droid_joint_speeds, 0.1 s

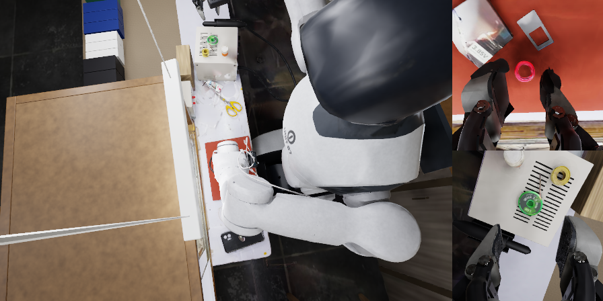R joints 72 -44 -129 -69 -91 -25 -78, 259 -588 298, -9 38 -92, 97 23 0, 57. L joints 167 109 -124 -84 77 -32 1, 283 -31 21, 0 -1 -100, 6 100 -1, 28. Camera 318 149 1094, -4 -24 -97, -99 16 0

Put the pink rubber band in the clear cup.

[0.00, 0.00, 0.00, 0.00, 0.00, 0.00, 0.00, 0.53, 0.07, 0.02, 0.03, 0.05, 0.02, 0.02, 0.00, 0.76]
